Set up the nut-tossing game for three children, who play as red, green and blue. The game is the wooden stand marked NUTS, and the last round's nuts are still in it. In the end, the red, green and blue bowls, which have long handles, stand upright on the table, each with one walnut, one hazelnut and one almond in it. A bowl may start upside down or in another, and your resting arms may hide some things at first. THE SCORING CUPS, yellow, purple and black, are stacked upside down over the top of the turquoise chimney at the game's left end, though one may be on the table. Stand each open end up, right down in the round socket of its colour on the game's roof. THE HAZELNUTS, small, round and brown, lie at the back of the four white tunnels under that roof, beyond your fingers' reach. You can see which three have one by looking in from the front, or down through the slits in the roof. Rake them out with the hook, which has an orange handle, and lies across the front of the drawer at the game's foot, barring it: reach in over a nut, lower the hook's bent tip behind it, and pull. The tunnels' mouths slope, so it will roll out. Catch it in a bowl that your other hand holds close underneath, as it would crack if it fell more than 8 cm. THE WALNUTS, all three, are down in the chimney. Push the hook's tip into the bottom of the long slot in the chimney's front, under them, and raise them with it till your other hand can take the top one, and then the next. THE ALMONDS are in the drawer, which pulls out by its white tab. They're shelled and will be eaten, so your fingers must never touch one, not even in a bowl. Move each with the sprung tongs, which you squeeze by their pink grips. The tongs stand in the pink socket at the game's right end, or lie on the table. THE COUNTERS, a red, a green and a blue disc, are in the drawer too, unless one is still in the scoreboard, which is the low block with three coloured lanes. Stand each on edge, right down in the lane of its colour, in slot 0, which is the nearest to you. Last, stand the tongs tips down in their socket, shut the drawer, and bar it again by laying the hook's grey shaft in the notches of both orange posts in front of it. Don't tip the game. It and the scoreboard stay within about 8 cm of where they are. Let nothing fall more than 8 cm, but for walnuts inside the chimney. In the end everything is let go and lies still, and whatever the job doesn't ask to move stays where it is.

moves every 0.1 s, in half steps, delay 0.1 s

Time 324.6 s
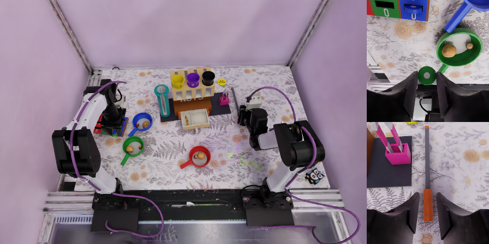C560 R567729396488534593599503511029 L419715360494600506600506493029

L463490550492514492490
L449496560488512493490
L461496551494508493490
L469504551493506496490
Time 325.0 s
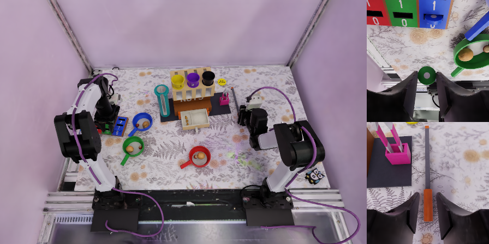C560 R567729396488534593599503511029 L410719366496600494599503488029

L475506558493506496490
L471514573493504496490
L475510560497500497490
L484510545498500499490
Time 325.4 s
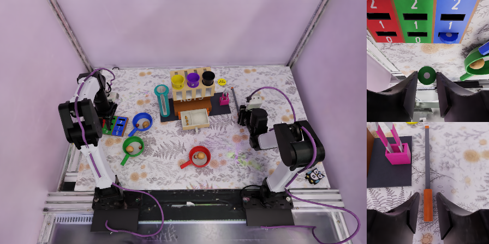C560 R567729396488534593599503511029 L404726373497599483599500486029

L493502539501500498490
L499502546504502499490
L500504543504500499490
L501500537504500499490
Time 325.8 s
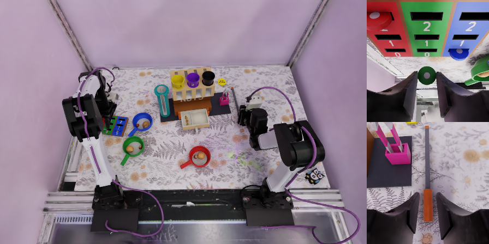C560 R567729396488534593599503511029 L402731376497597477599499485029

L504488532508500498490
L507486527512498497490
L510486524514498499490
L510490524514498499490
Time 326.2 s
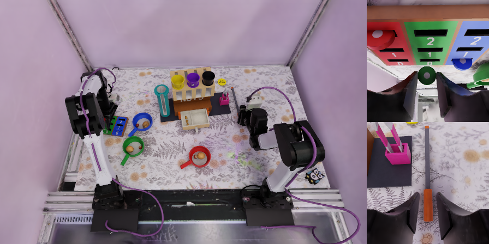C560 R567729396488534593599503511029 L401733377497597475599499484029

L510496524514496499490
L511502526514496499490
L512502524514496497490
L512500522514496497490
L513496519514496497490
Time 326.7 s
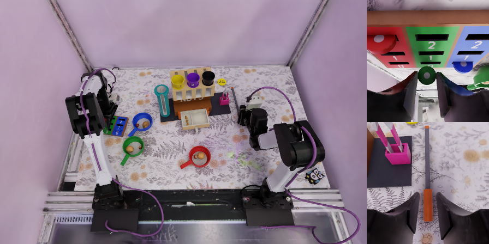C560 R567729396488534593599503511029 L401735378497597476599499484029

L513492519514496497490
L513490519514496497490
L513488521514496497490
L511488518512496497490
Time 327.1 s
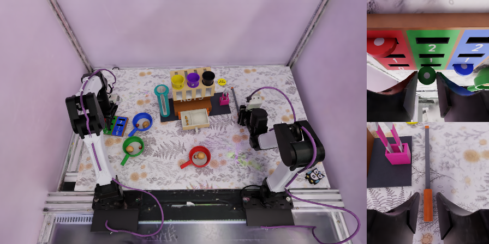C560 R567729396488534593599503511029 L401735379497597477599500484029

L510486516510498498490
L511486512508498498490
L509486510508498498490
L508486508508498498490
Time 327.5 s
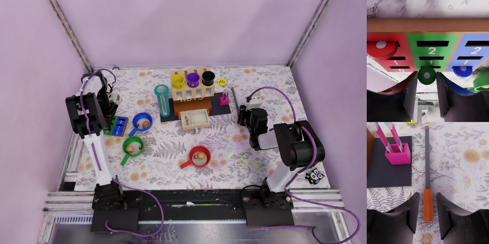C560 R567729396488534593599503511030 L401735379498598478599499485029

L506486509506500501490
L503490503
hold
hold
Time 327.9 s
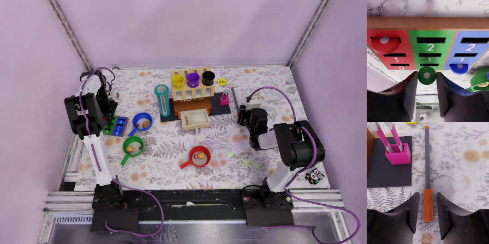C560 R567729396488534593599503511030 L402733381498598482599499486029

L499502496
L499502496
L499502496
L497502497
L497502497
L498502499
hold
L503506495496500499490
L506510492496502499490
L506514492493502498490
L505518495493502498490
L501518498494500499490
L501520496493500498490
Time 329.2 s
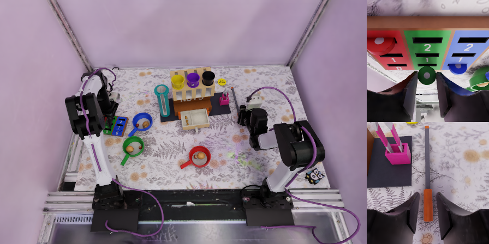C560 R567729396488534593599503511030 L403734380499598480599499486029

L500522492491500498490
L500522490491500498490
L499524486489500498490
L498524482489498497490
L498526484489498497490
L501526485489500498490
L502524491491500498490
L502526493491500498490
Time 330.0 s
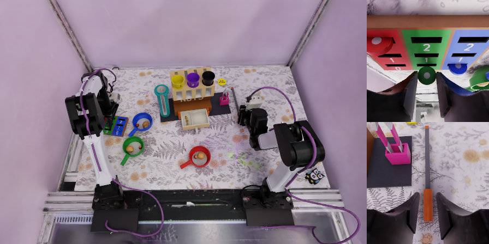C560 R567729396488534593599503511030 L403734379499598479599498486029

L501524496491500498490
L501524496491500498490
L501524496491500498490
L499522496493500498490
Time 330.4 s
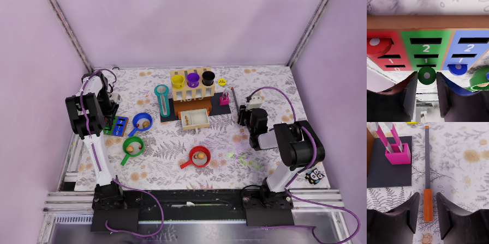C560 R567729396488534593599503511030 L403735379499598479599498486029

L499520496493500498490
L500516498
L500510500
L500508498
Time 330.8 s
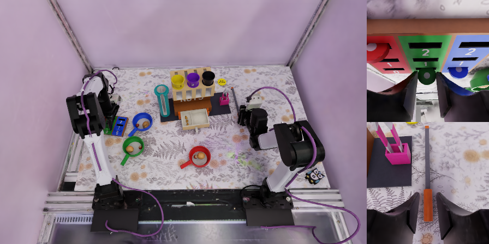C560 R567729396488534593599503511030 L403736378499597477599497486029

L500508498
L500508498
L500508498
L498508499
L498508499
L500508498
L500508498
L500508498
R480490521510500500533 L498504492490500502490
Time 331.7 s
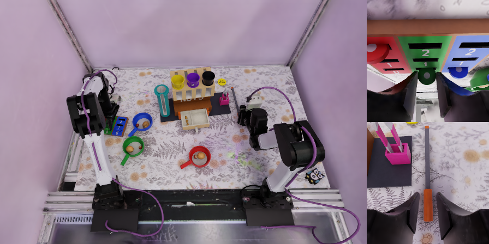C560 R567729396488534593599503511030 L403736378499597476599497486029

R461480541521500501533 L499502486483498504490
R441470560531500501524 L499498478475498506490
R448468556529500501500 L499498478479498505490
R445462561531500501500 L499496478478498503490
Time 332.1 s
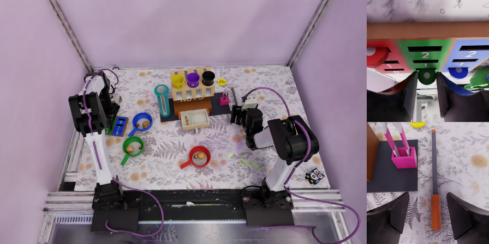C560 R561731399487530595599502513062 L403737379498596471599498485029

R443462561529500501500 L499496478478496503490
R428470567529498501500 L499494478474496504490
R444480549523498501500 L497502488476498504490
R470482528516500500500 L498508500481498505490
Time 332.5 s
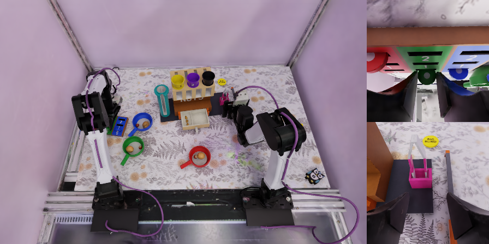C560 R550728409484518597599501516062 L403737379497593463599498485029

R495482514510504500500 L498506499486498503490
R501480512510504500500 L498504499493498504490
R498484511508502498500 L498502499499496502514
R496486509506502499500 L498502499498496500511
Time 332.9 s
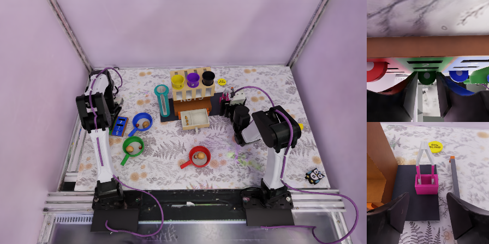C560 R550727409485515598599501515062 L403738379496591458599498485029

R496490509 L498500499498496500510
R500500500500500500500 L500500500500500500500
R500500500500500500500 L500500500500500500500
R501504498
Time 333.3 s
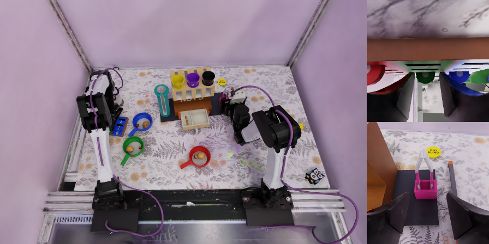C560 R550725411486513598599501514062 L403738378495589455599498485039

R500504498
R501506498
R501506498
R500506498
R494512516496498499500 L501474504509496502500
R485518532496494499500 L501446506517494504500
R482520546496494499500 L498432511525482510500
R484526545494494499500 L498418515535470516500
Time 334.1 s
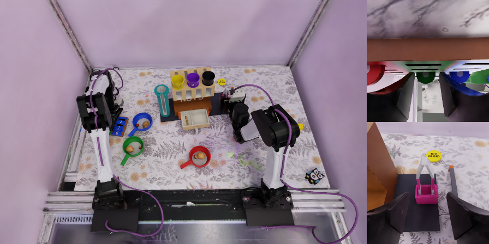C560 R549725414486511598599501514062 L403738378495589456599499486039

R492524535491496498500 L491414523540460521500
R497518532494498499500 L487420524541454523500
R500516518494498499500 L483432523539450523500
R502518510493498498500 L480444521536448522500
